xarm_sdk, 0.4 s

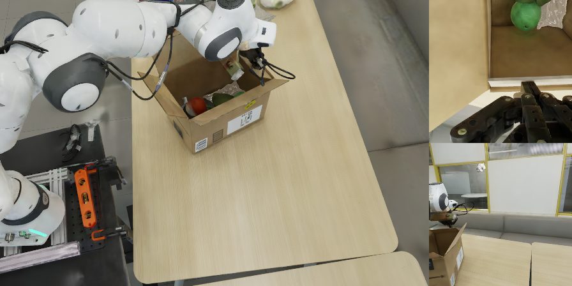R 749 299 315, 32 11 -94, -31 95 1, 0. Camera 439 -392 1206, 11 44 -89, 97 -23 1
arm.set_servo_cartesian([749.3, 298.8, 315.2, 179.4, 19.8, -162.2])
arm.set_gripper_position(0)

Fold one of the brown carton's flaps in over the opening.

arm.set_servo_cartesian([735.4, 307.6, 262.7, 179.4, 10.5, -163.2])
